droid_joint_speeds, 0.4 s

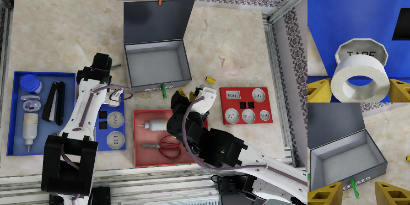R joints 59 94 75 -34 52 58, 315 -30 224, 87 -9 -48, -19 -96 -18, 34. L joints -8 110 77 -60 -13 78, 335 280 48, -1 25 -97, -100 -2 0, 57. Camera 153 202 860, 20 -19 -96, -5 -98 19

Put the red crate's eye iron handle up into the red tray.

[0.19, -0.08, -0.10, -0.49, -0.09, 0.56, 0.62, 0.00, 0.01, 0.00, 0.01, 0.00, 0.00, 0.83]
